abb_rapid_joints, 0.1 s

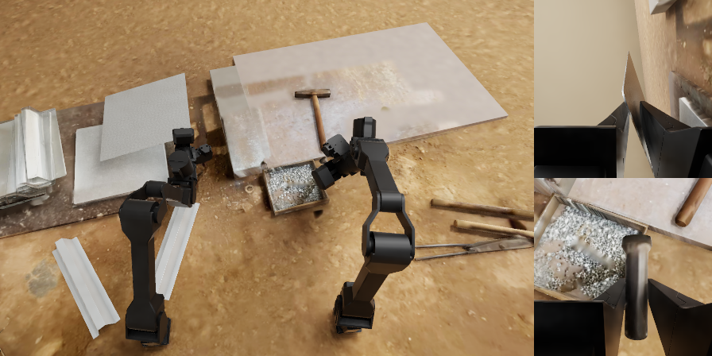R joints -9 100 75 -42 -19 -36, 408 -258 107, 42 26 -87, 52 -86 -1, 15. L joints -10 132 65 70 -19 102, 580 205 114, 99 15 5, 2 19 -98, 6. Camera -119 -40 925, 53 -2 -85, -6 -100 -1
T_ROB_R: MoveAbsJ [-9.1,99.9,74.9,-41.5,-18.9,-36.1], vmax, fine, tool0;
T_ROB_R: g_MoveTo 14.8;
T_ROB_L: MoveAbsJ [-10.0,132.1,65.1,70.3,-18.5,101.6], vmax, fine, tool0;
T_ROB_L: g_MoveTo 6.4;

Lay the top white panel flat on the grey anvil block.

T_ROB_R: g_MoveTo 0.0;
T_ROB_L: MoveAbsJ [-10.2,131.4,65.1,70.0,-18.8,108.8], vmax, fine, tool0;
T_ROB_L: g_MoveTo 0.0;
